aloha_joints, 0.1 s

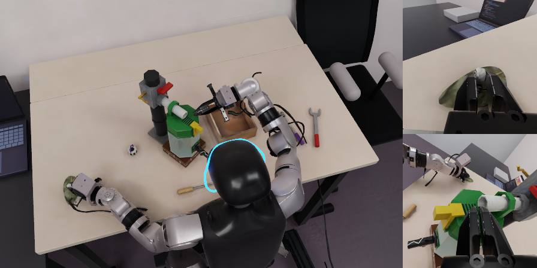R joints -74 -35 21 30 27 -3 84, 332 2 232, -8 96 -27, 86 20 47, 0. L joints -22 23 34 17 -16 17 19, 311 434 29, 61 75 -28, 78 -63 1, 12. Camera -237 159 1067, 50 -15 -85, -29 -96 0
[-0.375, 0.396, 0.591, 0.300, -0.272, 0.296, 0.336, 0.14, -1.297, -0.613, 0.371, 0.530, 0.463, -0.058, 1.460, 0.00]

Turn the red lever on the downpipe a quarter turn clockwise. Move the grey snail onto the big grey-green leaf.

[-0.386, 0.398, 0.588, 0.363, -0.261, 0.231, 0.323, 0.00, -1.320, -0.665, 0.458, 0.548, 0.550, -0.091, 1.423, 0.00]
